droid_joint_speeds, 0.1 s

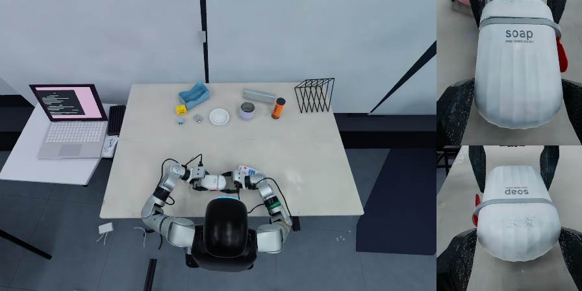R joints -30 -29 25 3 17 16 64, 251 19 63, -1 95 -32, 100 0 -2, 67. L joints -30 53 -20 -6 -19 22 -74, 251 89 69, 0 -77 -63, -100 -1 2, 67. Camera -85 20 1071, 46 3 -89, 6 -100 0

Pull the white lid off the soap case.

[0.08, -0.16, -0.10, 0.03, 0.06, -0.13, 0.13, 0.68, 0.00, 0.00, 0.00, -0.01, 0.00, -0.01, 0.01, 0.68]
